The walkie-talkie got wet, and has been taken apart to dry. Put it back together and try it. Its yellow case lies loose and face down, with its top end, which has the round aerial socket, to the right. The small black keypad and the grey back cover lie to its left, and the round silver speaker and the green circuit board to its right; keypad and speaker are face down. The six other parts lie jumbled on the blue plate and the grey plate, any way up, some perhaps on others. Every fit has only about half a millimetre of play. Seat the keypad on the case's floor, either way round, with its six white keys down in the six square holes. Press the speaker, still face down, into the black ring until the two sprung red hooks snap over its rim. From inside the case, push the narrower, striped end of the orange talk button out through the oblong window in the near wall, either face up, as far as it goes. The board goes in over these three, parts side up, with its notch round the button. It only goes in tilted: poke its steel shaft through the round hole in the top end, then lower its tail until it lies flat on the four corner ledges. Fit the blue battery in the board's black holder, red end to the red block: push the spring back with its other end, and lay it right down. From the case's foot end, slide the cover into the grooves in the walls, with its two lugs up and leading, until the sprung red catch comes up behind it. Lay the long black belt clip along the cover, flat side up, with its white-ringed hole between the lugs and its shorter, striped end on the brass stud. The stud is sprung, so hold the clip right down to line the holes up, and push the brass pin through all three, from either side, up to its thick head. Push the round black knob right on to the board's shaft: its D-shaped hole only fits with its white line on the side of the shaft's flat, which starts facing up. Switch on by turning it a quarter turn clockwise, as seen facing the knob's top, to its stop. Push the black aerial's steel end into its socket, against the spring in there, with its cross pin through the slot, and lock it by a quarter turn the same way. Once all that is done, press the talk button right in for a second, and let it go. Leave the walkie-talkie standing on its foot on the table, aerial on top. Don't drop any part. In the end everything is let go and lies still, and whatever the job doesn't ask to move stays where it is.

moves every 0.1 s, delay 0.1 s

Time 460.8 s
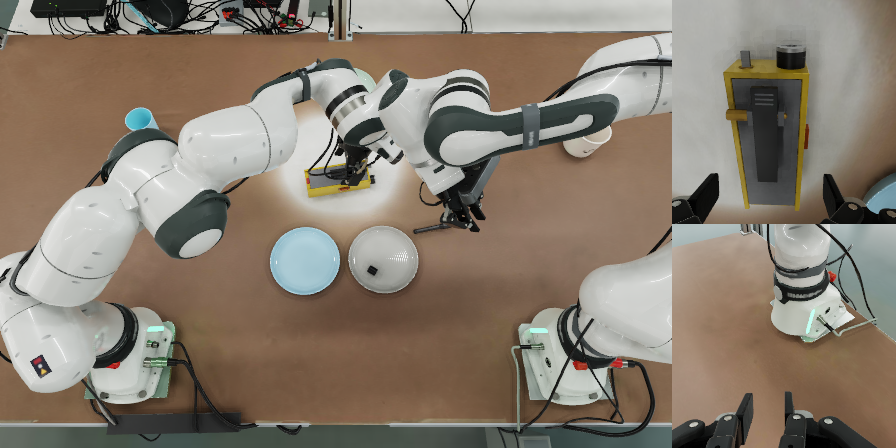C569 R574703325559570460446498416030e642618331 L499743379465594495517502402088e432639314

R502502500 L494513503498502503500
R501502499 L493516501498502503500
L494516502498502503500
L497514502498503502500
L499508502498502501500
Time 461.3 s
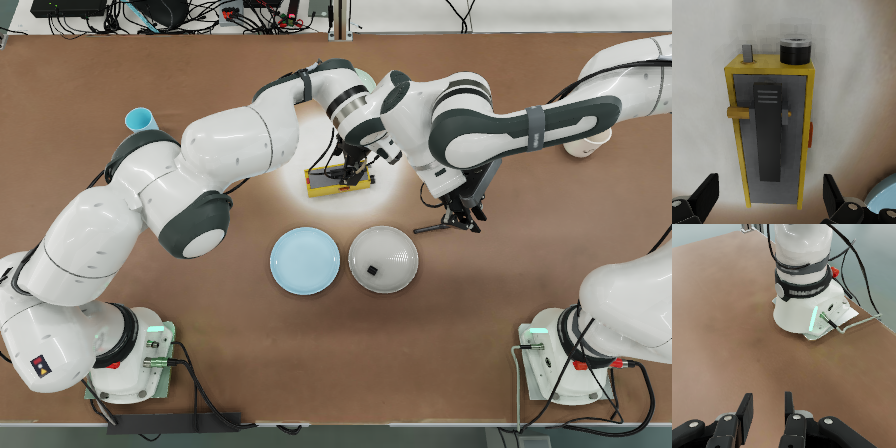C569 R575704324559570461446500416030e643620332 L497746380462592495517501401088e432641315

L501502502
L501497502
L501495501
L500496500
L499499499
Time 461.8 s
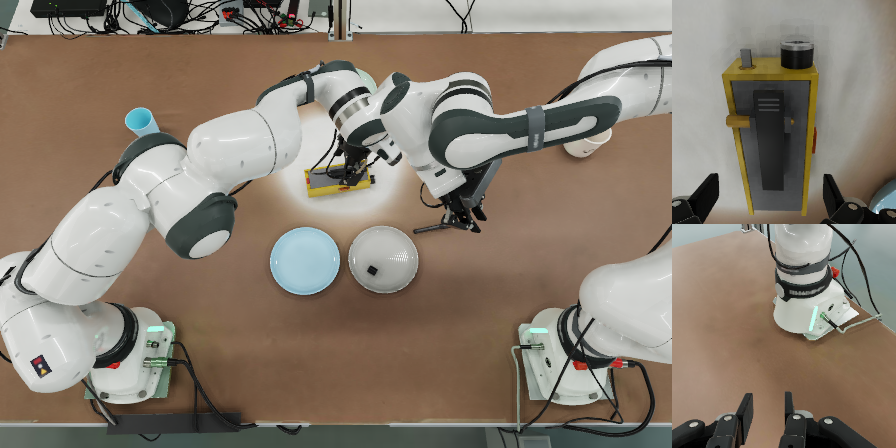C569 R575704324559570461446500416030e643620332 L497746381462592495515501401088e433643315

L498500498
L499501497
L499501497
L499501497
L499501497
R500499502 L499501497
R501499502 L500500497
R501499502 L500500497
R501499502 L501499498
L501499498
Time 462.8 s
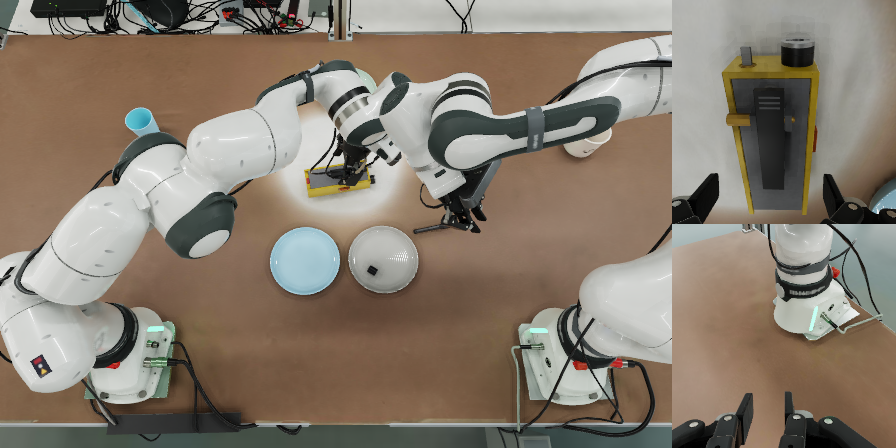C569 R575704324560570462446500416030e643620332 L497747380462592494515500401088e433643315

L500498499
hold
hold
hold
hold
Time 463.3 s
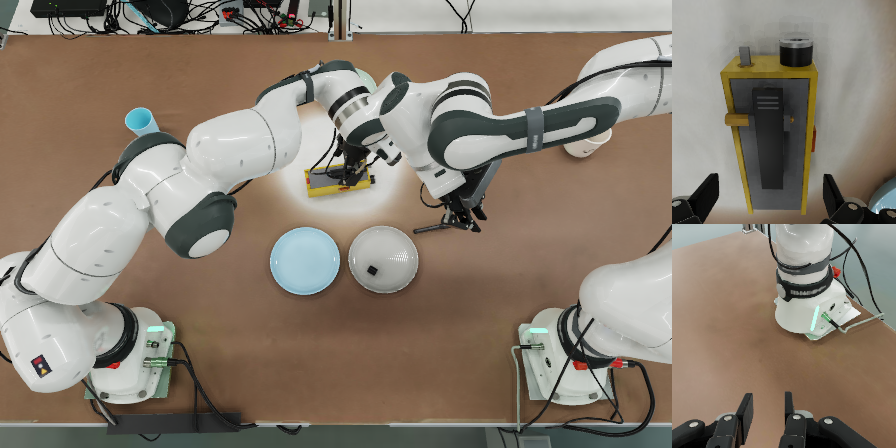C569 R575703325560570462446501416030e643619331 L497746380462592494515500401088e433643315

hold
hold
hold
hold
hold
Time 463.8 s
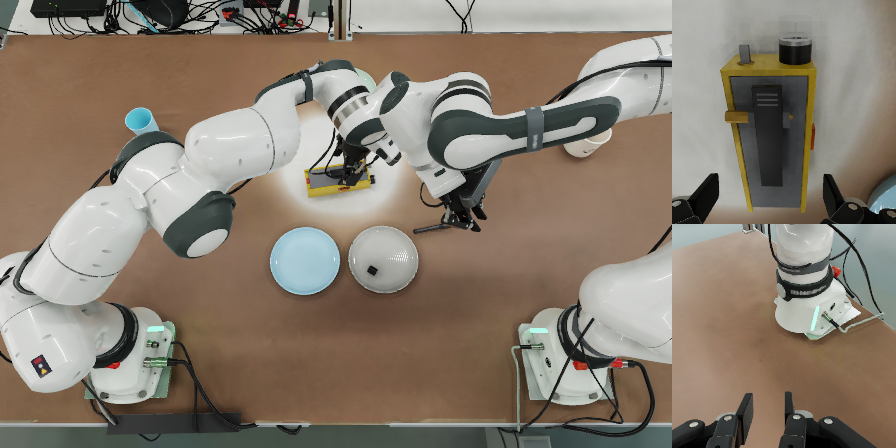C569 R575703325560570462446501416030e643619331 L497746380462592494515500401088e433642315

hold
hold
hold
L499504500
L497508500500500499500
L495513499500499498500
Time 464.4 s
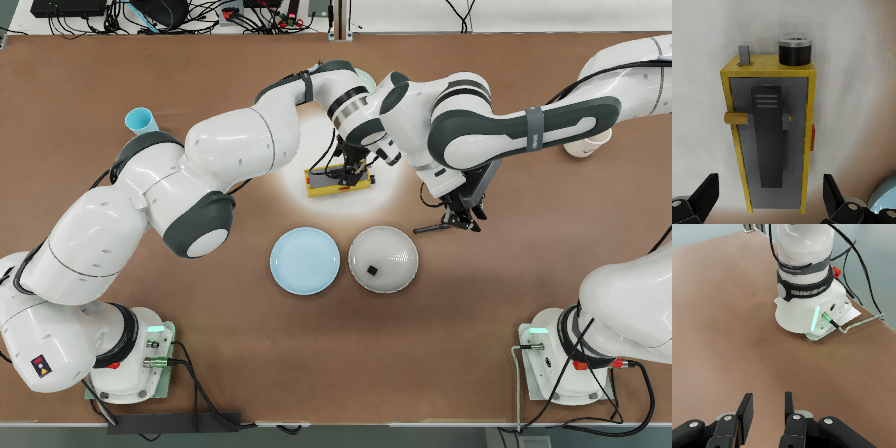C569 R575703325560570462446500416030e643619331 L497748380463593494515500401088e433642315

L492516498
L490517498
L490517497
L492515497
L493513497
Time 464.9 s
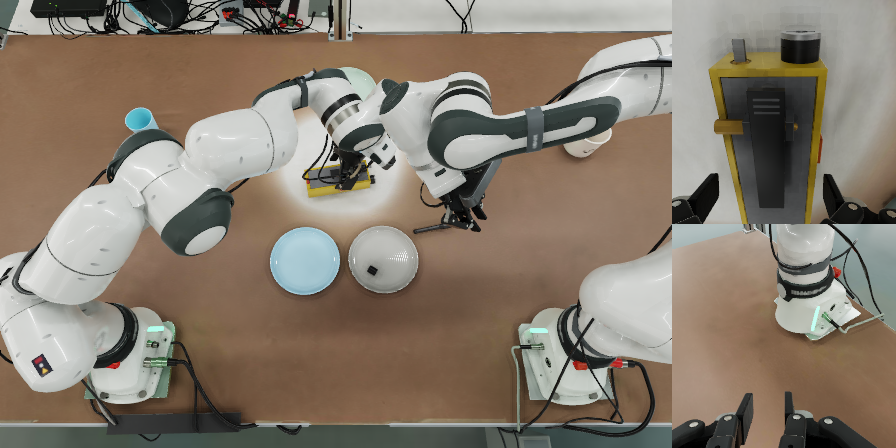C569 R575703325560570462446500416030e643619331 L494754380464593494516499401088e432642316

L495510497
L496508498
L497506499
L497505500
L497504500
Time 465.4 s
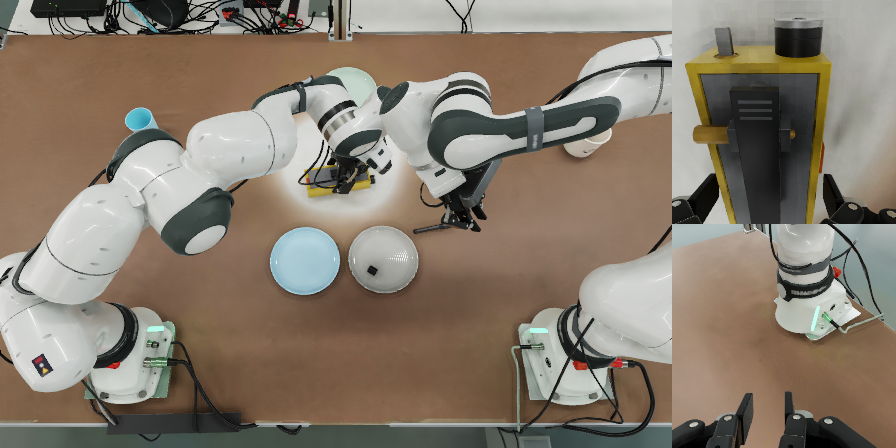C569 R575703325560570462446500416030e643619331 L492758379464593493516499401088e432642316

L498504500
L498502500
hold
hold
hold
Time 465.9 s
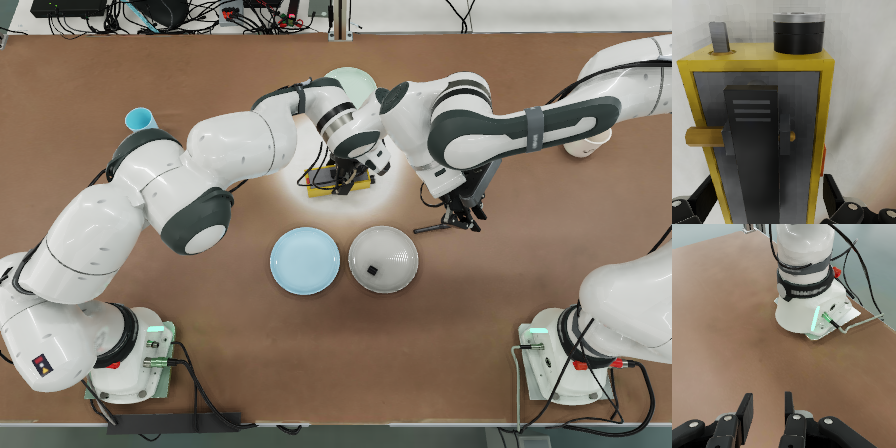C569 R575703325560570462446500416030e643619331 L492759379464593493516499401088e432642316

hold
L500499501501500500460
L500499501501500500460
L499500501501500500460
L499500501500500501460
L499500501500500501460
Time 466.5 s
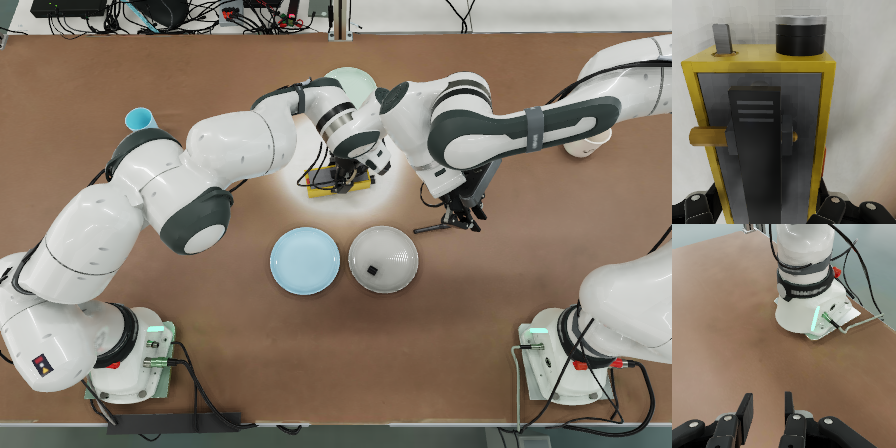C569 R575703325560570462446500416030e643619331 L492758379465593493516499401071e432641316

L499500501500500501460
hold
hold
hold
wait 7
L501500502
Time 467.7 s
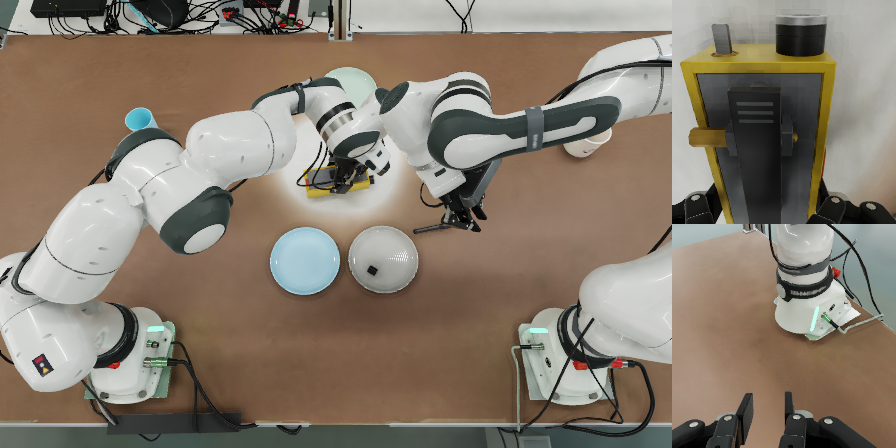C569 R575703325560570462446500416030e643619331 L492758379464593493517499401071e432641316

L502500502
L502500502
L502500502
L502500502
L502501502
L502501501
hold
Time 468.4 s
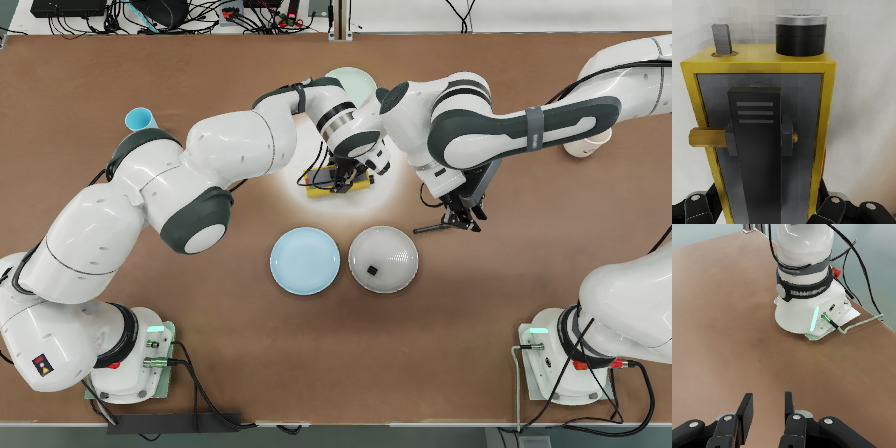C569 R575703325560570462446500416030e643619331 L492758379464593493517499401071e432642316

hold
L501498500
L501496500
L501491500
L501485500
L501477499500501497490
L501471499500502494490
L502465497499503486490
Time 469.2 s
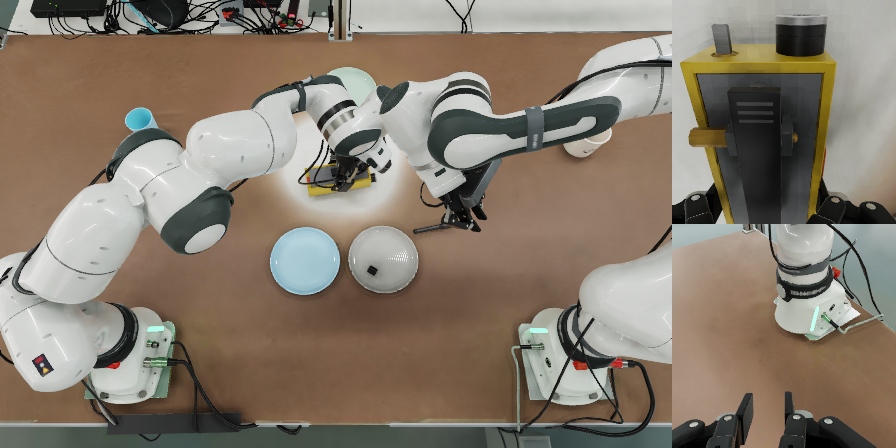C569 R575703325560570462446500416030e643619331 L493756380465593494517500401071e430639317

L502461494499505479490
L500460490497507469490
L497459483496508463490
L493462480496509458490
L488465479497509456490
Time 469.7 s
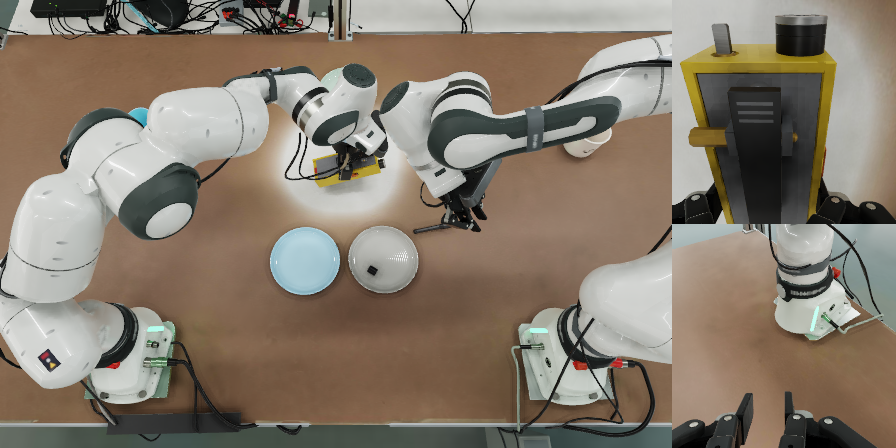C569 R575703325560570462446500416030e643619331 L501745383508599493505493400071e415624319

L485471480498508456490
L483476482499508456490
L483484486500507460490
L484488490502504471490
L487491493502504470490
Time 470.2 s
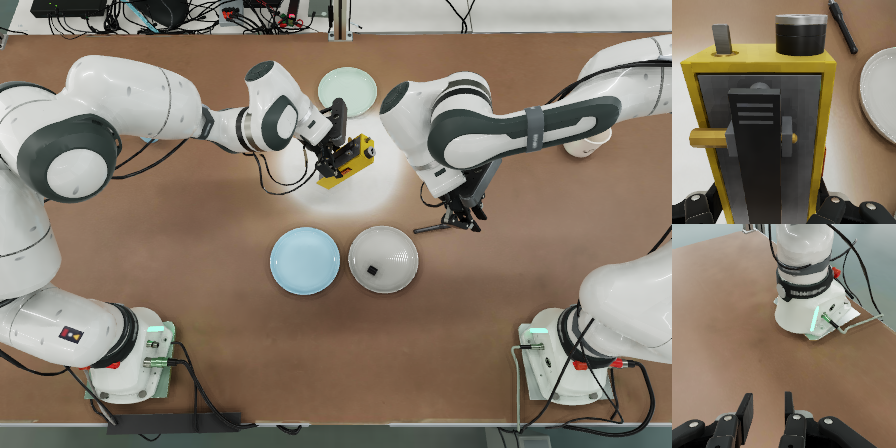C569 R575703325560570462446500416030e643619331 L499738380554583485490489401071e394616326

L493496495501504466490
L497501496500505459490
L497506499499505459490
L498509502498504461490
L503507500497502469490
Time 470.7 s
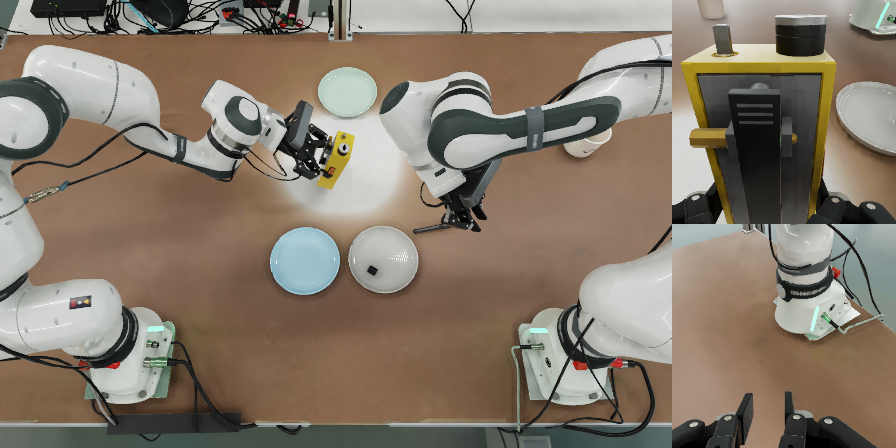C569 R575703325560570462446500416030e643619331 L495738380582553479477497403071e370627339

L509502497497501475490
L514499493498500485490
L514497489498501492490e497515505
L512497486499501496490
L509498485
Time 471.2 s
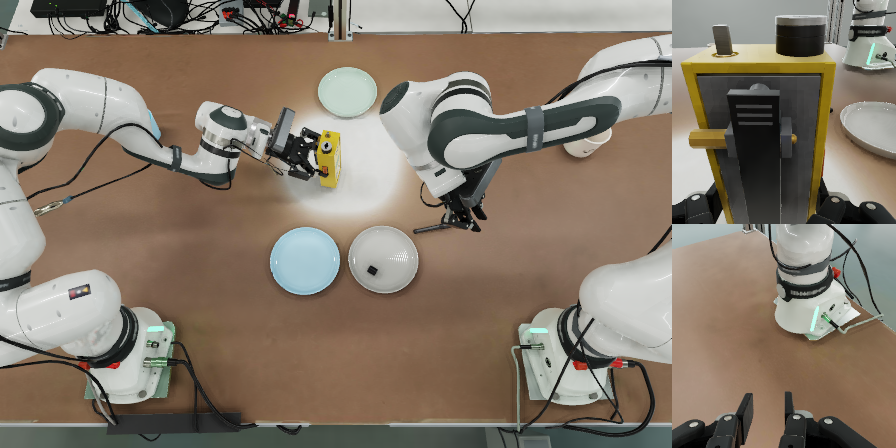C569 R575703325560570462446500416030e643619331 L495741383591534478476501403071e358645347

L507501484
L507504484
L506507484
L506509484
L506511484
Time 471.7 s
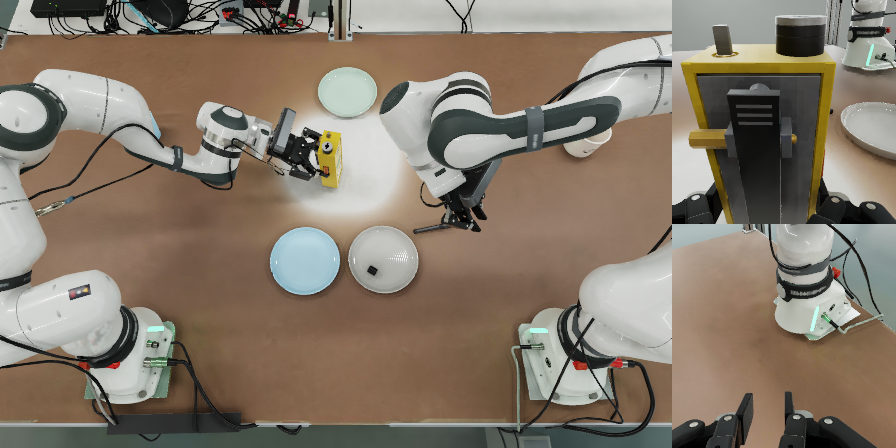C569 R575703325560570462446500416030e643619331 L495742383591534478476501403071e358647348

L506511485
L506509484
L505508483
L504509482
L503510481
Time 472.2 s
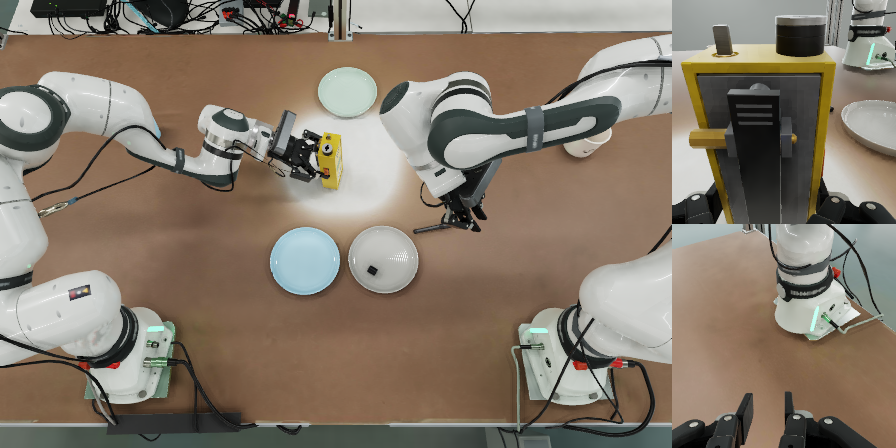C569 R575703325560570462446500416030e642619331 L496744383592533478476501403071e358648348

L502511480
L502513479
L501514478
L500515477
L500516477
L500516477
L500516477
L501516478
L501516478
L501516478
L501516478
L501516478
R492504500 L501516478
R485508500 L501516478
R467519499e472520518 L501516478
R449528499e456529524 L500516478
R429539499 L500516478
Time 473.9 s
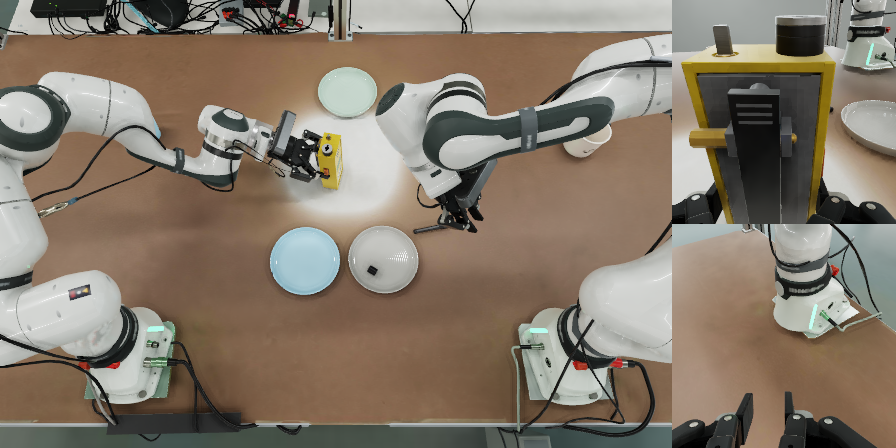C569 R570706324560570461446499416030e636622333 L496744383592533478476501403071e358648348

R416548500 L500516478
R409554503 L500516478
R407557505 L500516478
R407557506 L500516478
R408557506 L500516478
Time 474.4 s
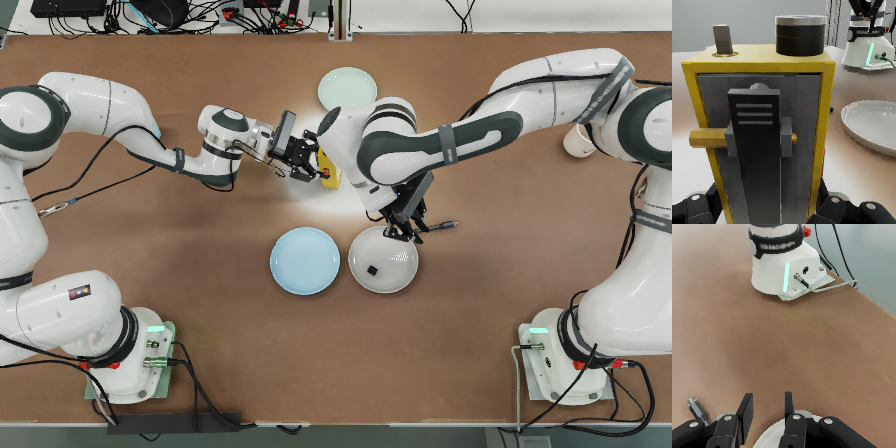C569 R540722323560570461447498415030e609636337 L496744383592533478476501403071e358648348

R411557507 L500516478
R415555507 L500516478
R428550506 L500516478
R440546506 L500516478
R460536506 L500516478
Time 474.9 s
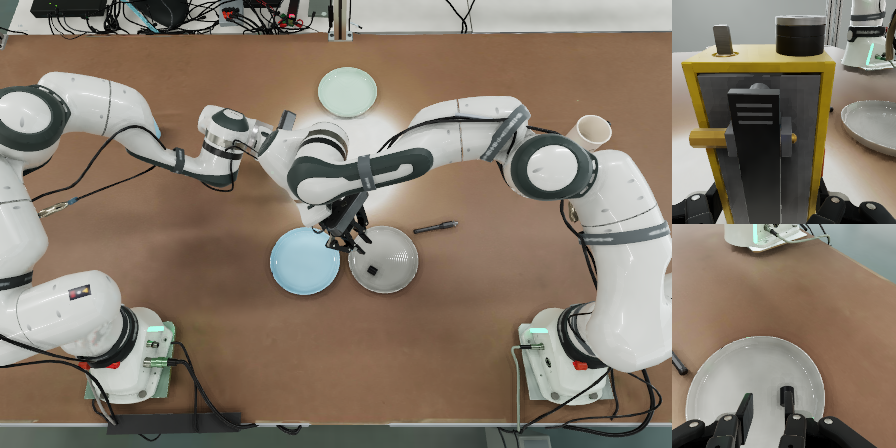C569 R508740321559570460445499416030e580656329 L496744383592533478476501403071e358648348

R476527507 L500516478
R488516509 L500516478
R496509512 L500516478
R499505512502498500500 L500516478
R500505510503497500500 L500516478
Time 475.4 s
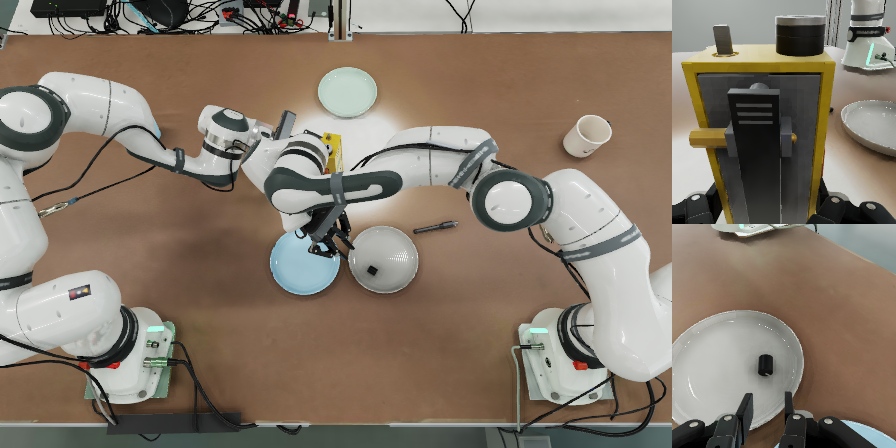C569 R504744321559569458443498418030e571665323 L496744383592533478476501403071e358648348

R500506508503497500500 L500516478
R501507506503496500500 L500516478
R501507504503497500500 L500516478
R500505502 L500516478
R499503500 L500516478
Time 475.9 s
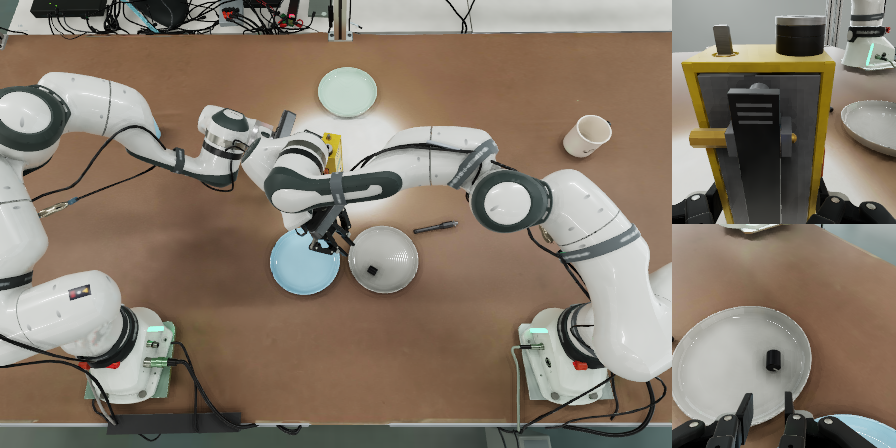C569 R504746323559570461445500416030e571665322 L496744383592533478476501403071e358648348

L500516478
L500516478
L500516478
L500516478
L500516478
L500516478
L500516478
L500516478
R504499497 L500516478
R507498495 L500516478
R512498492499501500500 L500516478
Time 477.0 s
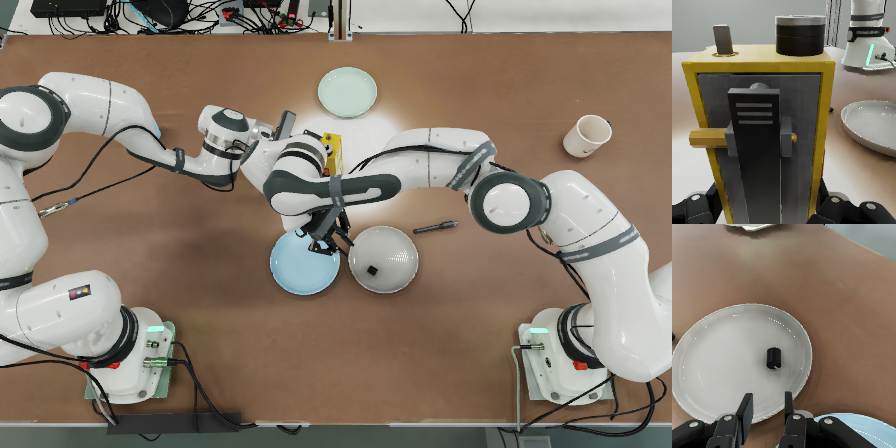C569 R504746323559571461446500416030e572666323 L496744383592533478476501403071e358648348

R517498490 L500516478
R519503489 L500516478
R521506489502502499500 L500516478
R522509488503502499500 L500516478
R522511487503502499500 L500516478
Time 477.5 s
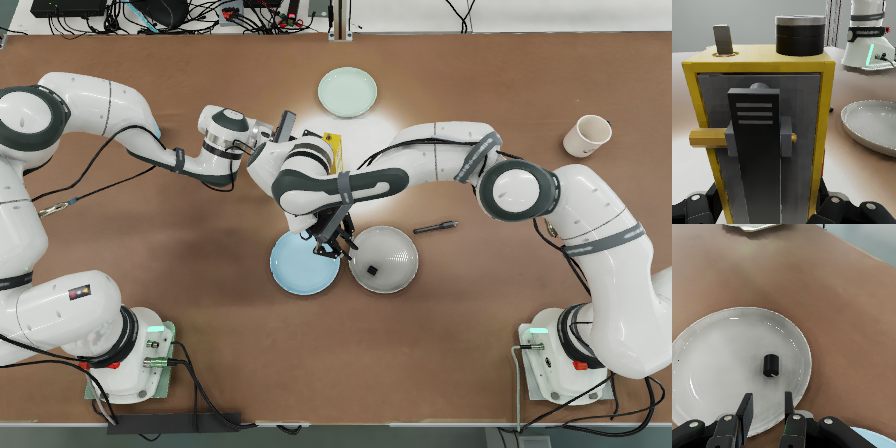C569 R507748321559570459446497416030e576665327 L496744383592533478476501403071e358648348

R522511487503502498500e523491520 L500516478
R521510488503501498500 L500516478
R519508490503501499500 L500516478
R516508490503502499500 L500516478
R515507491503502499500 L500516478
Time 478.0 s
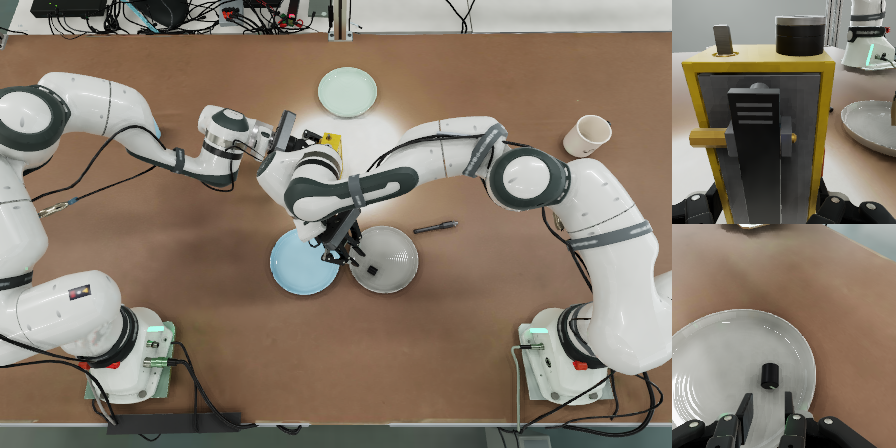C569 R512752318559570459446497416030e580664331 L496744383592533478476501403071e358648348

R514506493503502499500 L500516478
R513505494503502499500 L500516478
R512504494504502499500 L500516478
R511503495504502499500 L500516478
R510502495503502499500 L500516478
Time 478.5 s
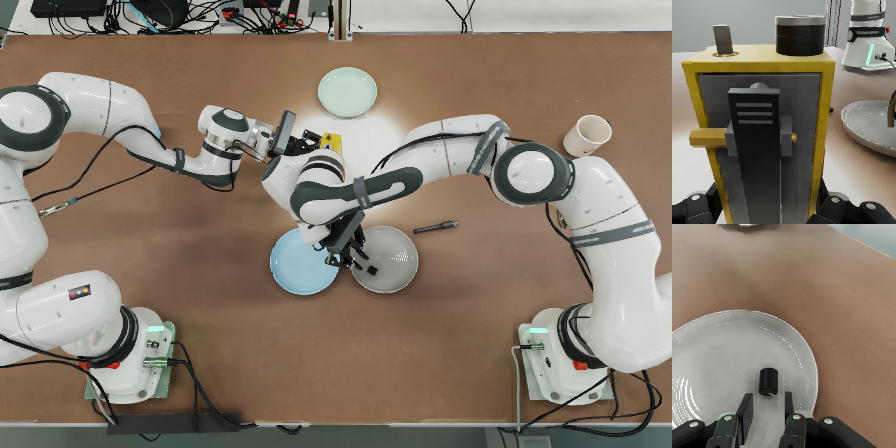C569 R514754316559570459446497416030e582664333 L496744383592533478476501403071e358648348

R510502496503502499500 L500516478
R509501496503502499500 L500516478
R509502496503502499500 L500516478
R509502496503502499500 L500516478
R509502496503502499500 L500516478
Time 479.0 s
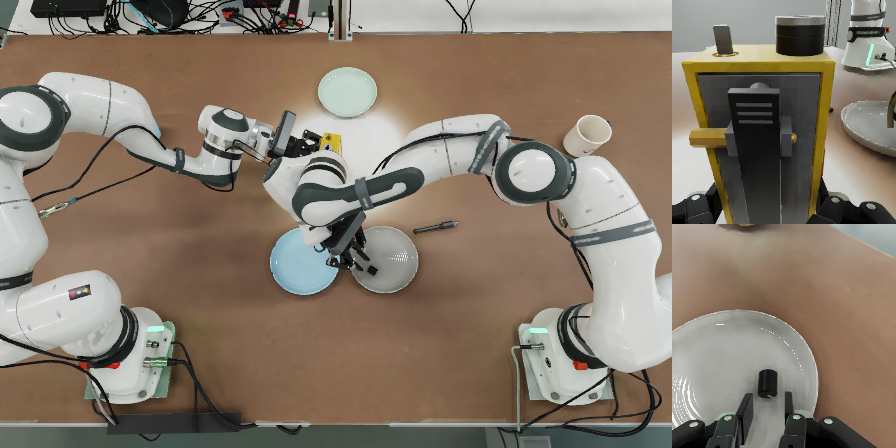C569 R514755316559570459446497416030e583664334 L496744383592533478476501403071e358648348

R510502496503502499500 L500516478
R510502497503502499500 L500516478
R510502497504502499500 L500516478
R510502497504502499500 L500516478
R509502496503502499500 L500516478
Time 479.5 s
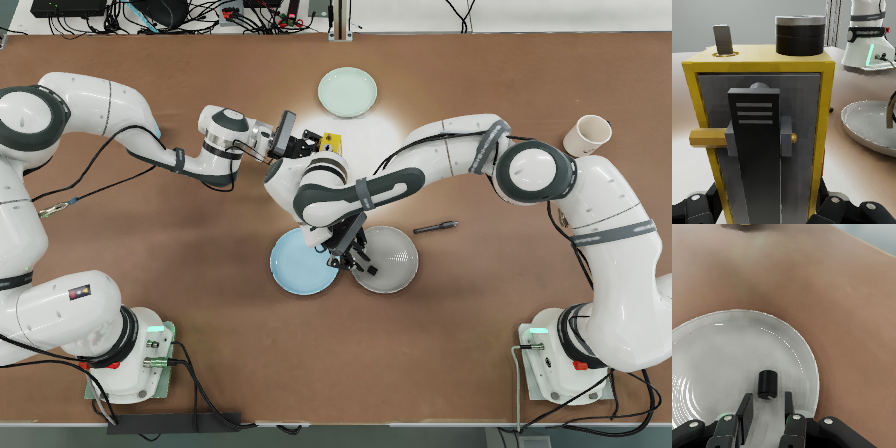C569 R515755316559570459446497416030e583664334 L496744383592533478476501403071e358648348

R509501496503502499500 L500516478
R509501496503502499500 L500516478
R510501496503502499500 L500516478
R510502496503502499500 L500516478
R510501497503501499500 L500516478
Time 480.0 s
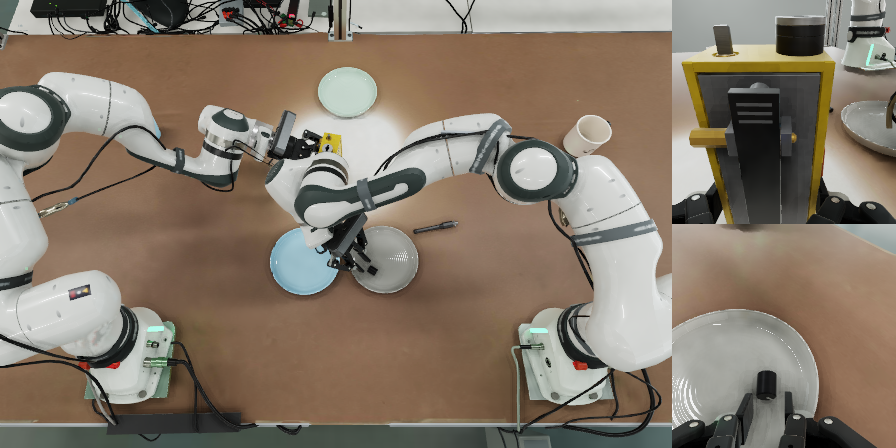C569 R515756315558570459445497417030e584664334 L496744383592532478476501403071e358648348

R509501497 L500516478
R508501496 L500516478
R508501496 L500516478
R508500496 L500516478
R509500497 L500516478
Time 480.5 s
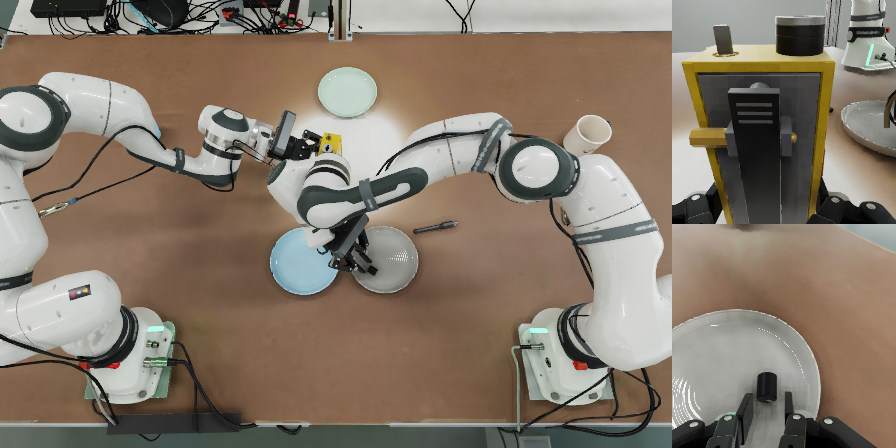C569 R516756315558570459445497417030e585664335 L496744383592532478476501403071e358648348

R509501497 L500516478
R509501497 L500516478
R509501497 L500516478
R508501497 L500516478
R508501497 L500516478
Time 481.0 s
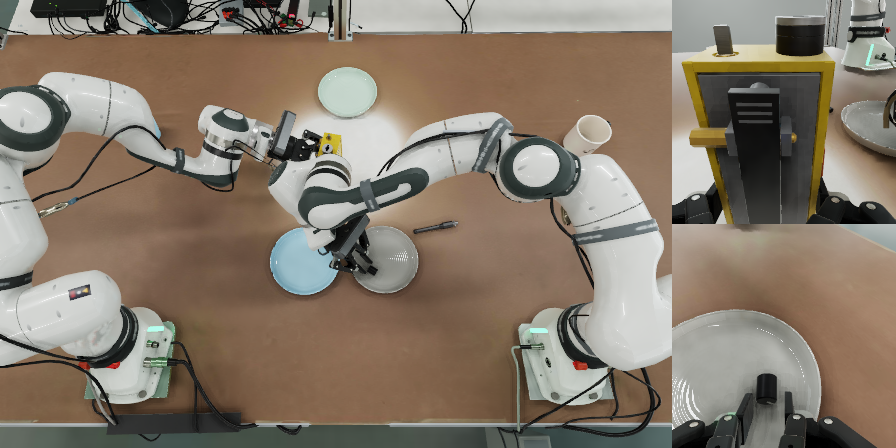C569 R516757315558570459445497417030e585664335 L496744383592532478476501403071e358648348

R508501497 L500516478
R509501496 L500516478
R508501497 L500516478
R507501499 L500516478
R505500500 L500516478
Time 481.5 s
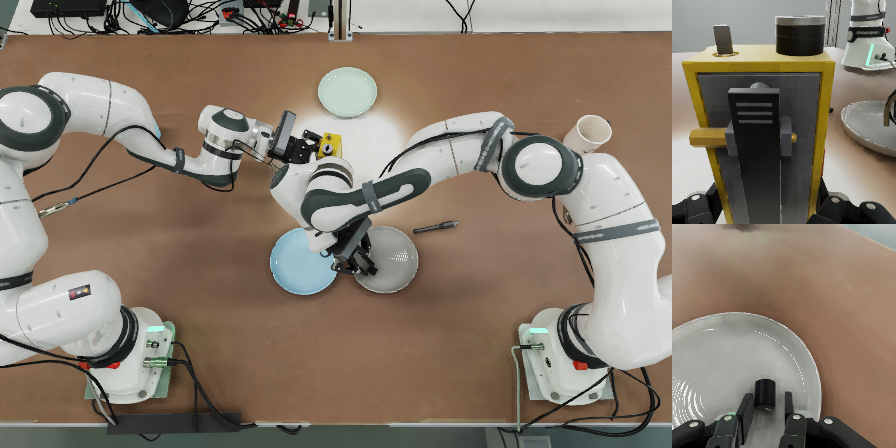C569 R518757313559570460445499417030e586663336 L496744383592532478476501403071e358648348

R504500501 L500516478
R503500501 L500516478
R502500501 L500516478
R502500501 L500516478
L500516478
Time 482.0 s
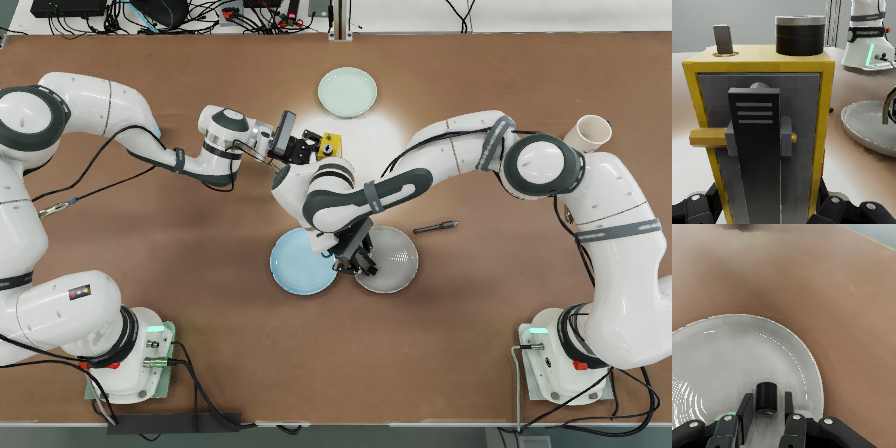C569 R518757313559571460444499417030e587663336 L496744383592532478476501403071e358648348

L500516478
L500516478
L500516478
L500516478
L500516478
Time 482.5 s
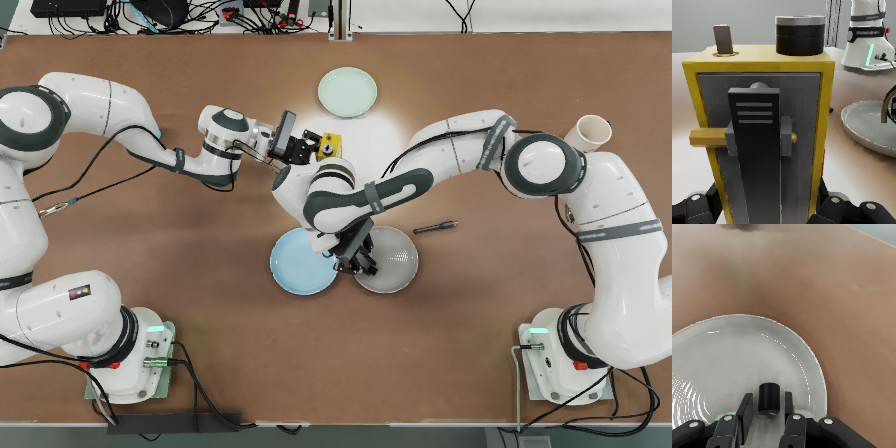C569 R519758314559571461445500417030e587662336 L496744383592532478476501403071e358648348

R500500499 L500516478
R500501498 L500516478
R500501498 L500516478
R501501498 L500516478
R501501498 L500516478
R501501499 L500516478
L500516478
L500516478
L500516478
L500516478
L500516478
L500516478
L500516478
L500516478
R500500499499500500470 L500516478
R500500499499500500470 L500516478
R500500499499500500470 L500516478
R500500499499500500481 L500516478
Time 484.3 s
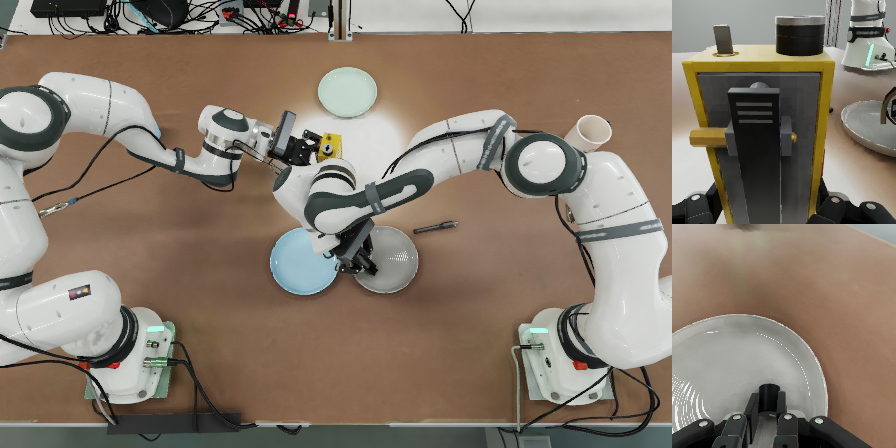C569 R519758314559571461445500417019e587662337 L496744383592532478476501403071e358648348

R500500499499500500481 L500516478
R500500499499500500481 L500516478
L500516478
L500516478
L500516478
L500516478
L500516478
L500516478
L500516478
L500516478
L500516478
L500516478
L500516478
L500516478
R499496499 L500516478
R498492500 L500516478
R496481502 L500516478
R494472503500500500490 L500516478
R493465506506501501490 L500516478
R493462509512503502490 L500516478
R497468509524505504490 L500516478
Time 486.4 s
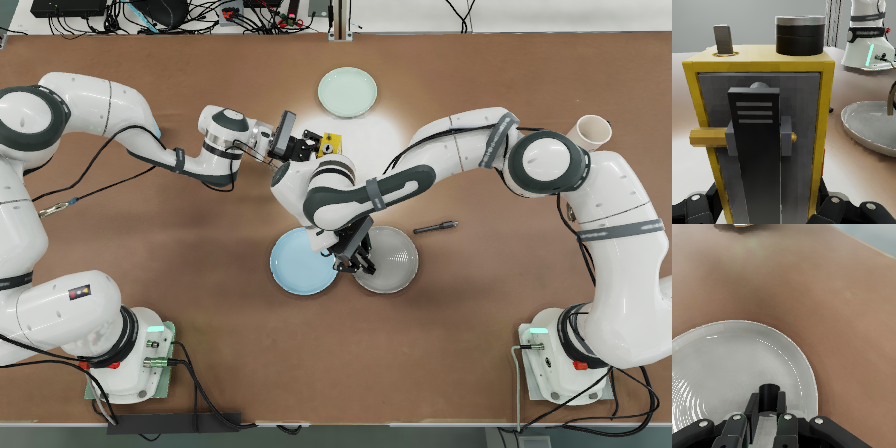C569 R516750314556573461443500418019e590657337 L496744383592532478476501403071e358648348

R502476508534507507490 L500516478
R507487507543509511490 L500516478
R512496509549509514490 L500516478
R516499510551511517490e531420478 L500516478
R517500512551511520490e527420469 L500516478
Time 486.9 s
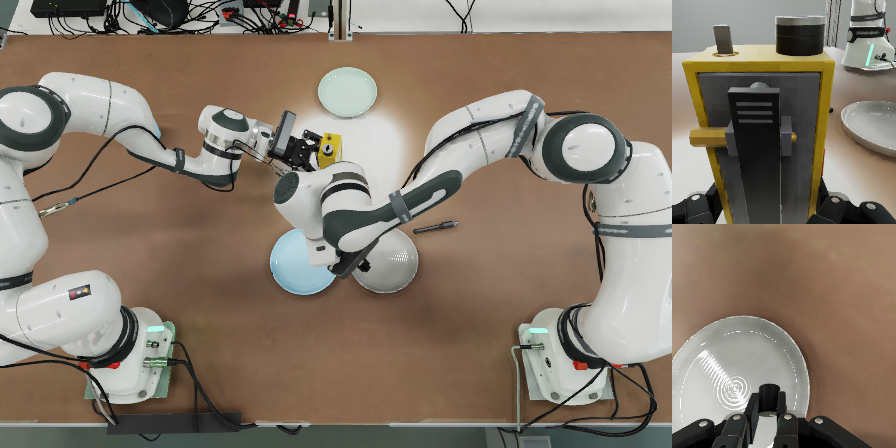C569 R514747313542590488431523432019e595642335 L496744383592532478476501403071e358648348

R516498514550512523490 L500516478
R515496516549513526490 L500516478
R512494517546513530490 L500516478
R509492518544512532490 L500516478
R506491518540511534490 L500516478
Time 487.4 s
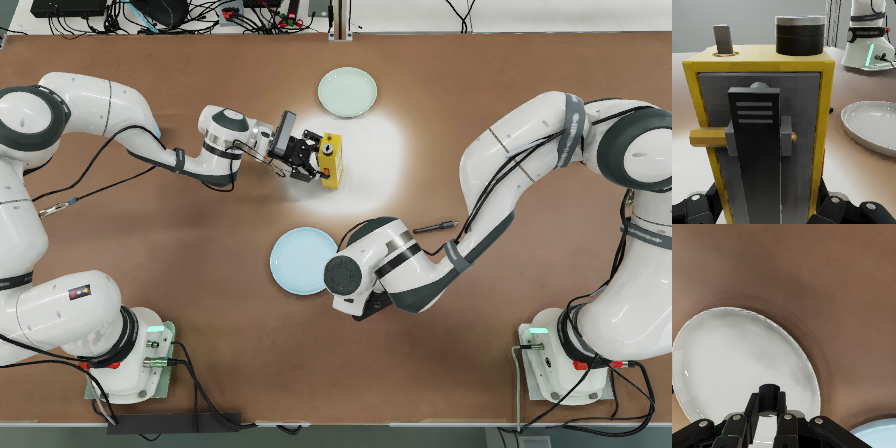C569 R519751313512591539410526466019e600622325 L496744383592532478476501403071e358648348

R502490517537510535490 L500516478
R496491514531507532490 L500516478
R491492512526505528490 L500516478
R487491511519502520490 L500516478
R485491512514501514490 L500516478
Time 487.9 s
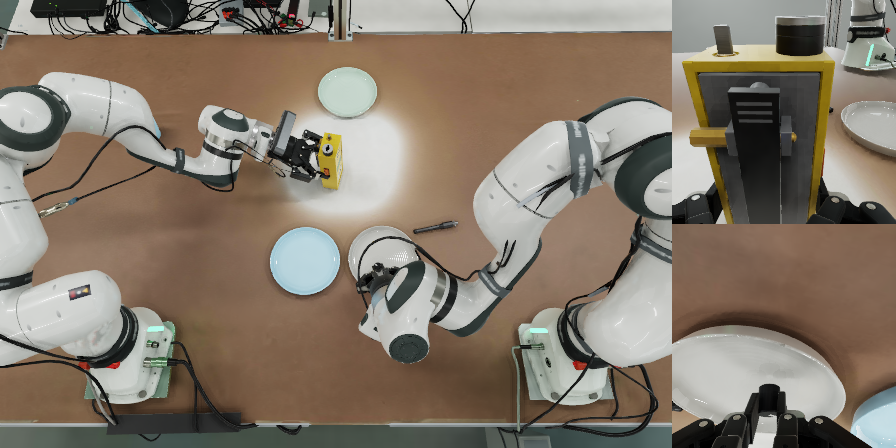C569 R523754314493577563402507480019e598615316 L496744383592532478476501403071e358648348

R481493512510500510490 L500516478
R480496513508499508490 L500516478
R481498511506499507490e489502492 L500516478
R481500509505499506490 L500516478
R481499506505499506490 L500516478
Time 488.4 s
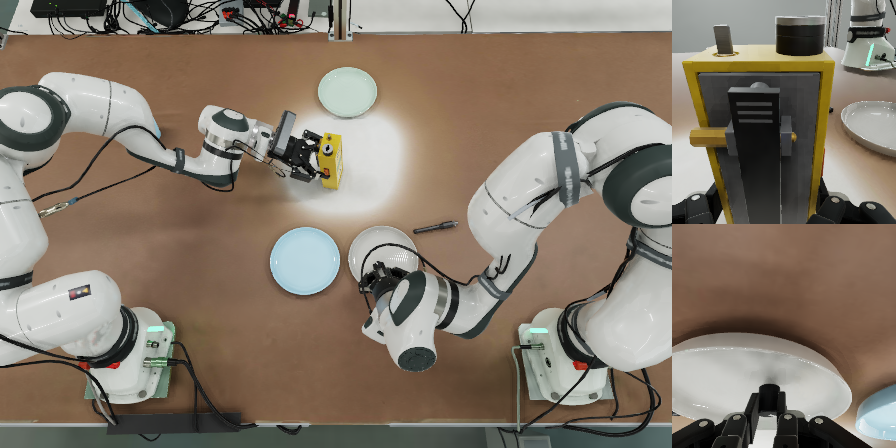C569 R524756316491574567402504482019e595616314 L496744383592532478476501403071e358648348

R480499504504498506490 L500516478
R480498504504498505490 L500516478
R480499504503499505490 L500516478
R480498505503499505490 L500516478
R480498505503499505490 L500516478
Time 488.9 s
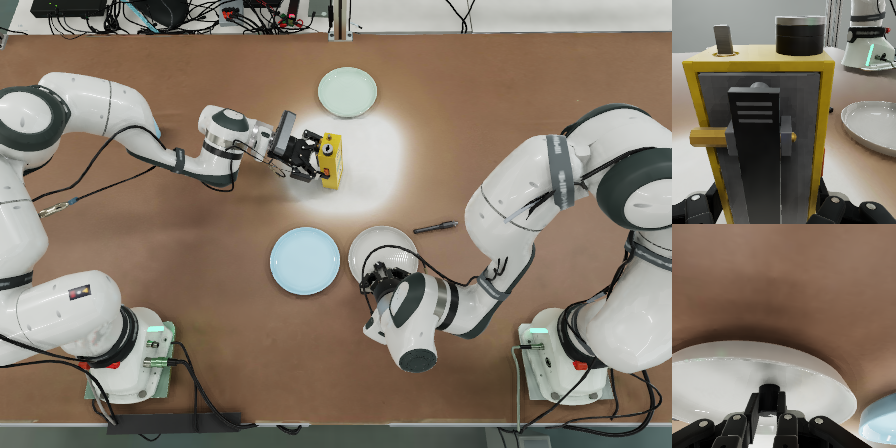C569 R524757316490573567402504481019e593616314 L496744383592532478476501403071e358648348

R480498505503499505490 L500516478
R480498505503499505490 L500516478
R480498505503499505490 L500516478
R480498505503499505490 L499516478
R483498503503499504490 L499516478
R488498502502500503490 L499516478
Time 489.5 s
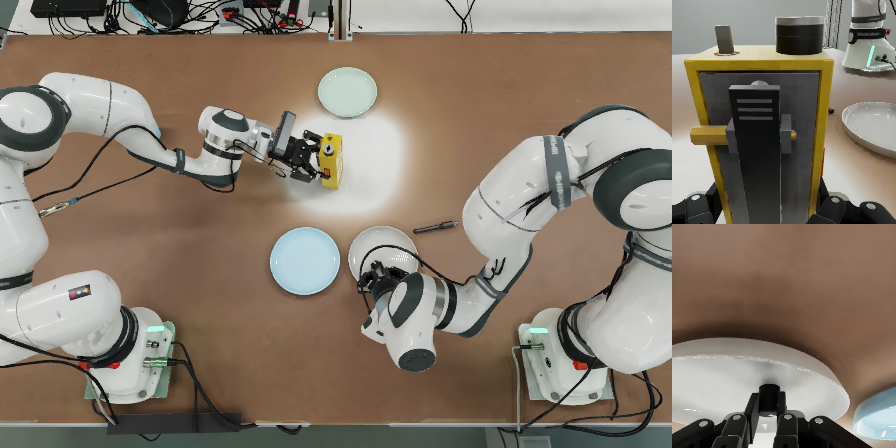C569 R521757317487572568402502480019e592617314 L496744383592532478476502403071e358649348

R493498501 L499516478
R497498501 L499516478
R500498501 L499516478
R502498501 L499516478
R502498501 L499516478
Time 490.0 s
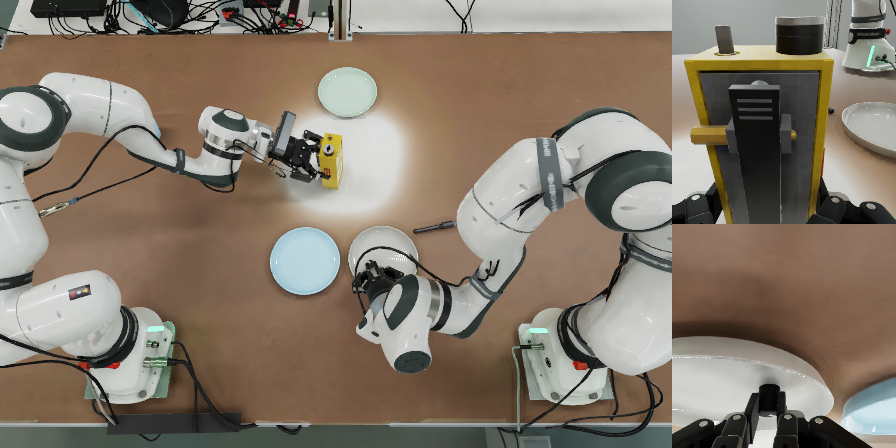C569 R519757317487571569402500481019e591618314 L496744383592532478476502403071e358649348

R502498501 L499516478
R502498501 L499516478
R502498501 L499516478
R502498501 L499516478
R502498501 L499516478
R502498501 L499516478
R502498501 L499516478
R502498501 L499516478
R502498501 L499516478
R502498500 L499516478
R502498500 L499516478
R501498500 L499516478
R500498500 L499516478
R500498499 L499516478
R500498499 L499516478
L499516478
L499516478
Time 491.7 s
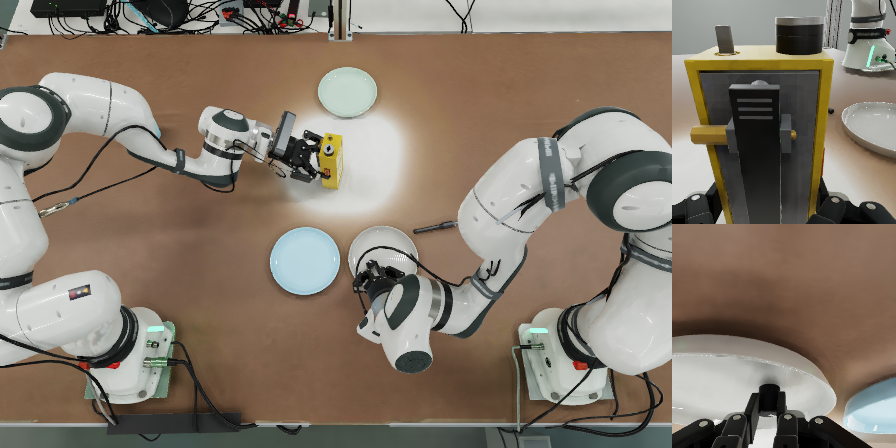C569 R519757317486571569402500480019e591618314 L496744383592532478476502403071e358649348

L499516478
L499516478
L499516478498501502490
L499516478498501502490
R500501500500500500515 L499516478498501502490
R500501499500500500515 L499516478498501502490
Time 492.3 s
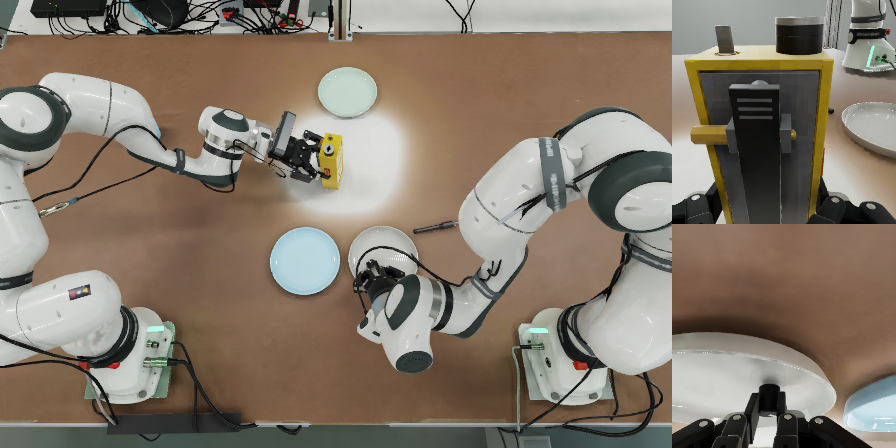C569 R519756317486570570402500480019e592617313 L496744383592532478476502403071e358649348

R500501499500500500515 L499516478498501502490
R500501500500500500510 L499516478499501502490
L499516478
L499516478499501502490
L499516478498501502490
L499516478498501502490
L499516478498501502490
L499516478498501503490
L499516478498501503490
L499516478498501503490
L499516478498501503490
R500497498 L499516478498501503490
R500494497 L499516478498501503490
R500485495498500499500 L499516478498501503490
R501478493496500499500 L499516478498501503490
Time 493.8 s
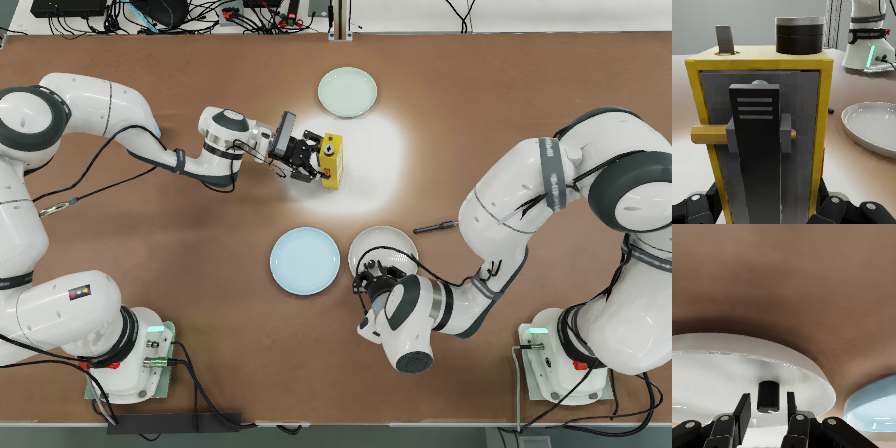C569 R518755316485571569402499480034e595615313 L496744383592531478476502403071e358649348

R503470496488499496500 L499516478498501503490
R506466500481499493500 L499516478498501503490
R505464509472497490500 L499516478498501503490
R504465516466496489500 L499516478498501503490
R502470519462495489500 L499516478498501503490
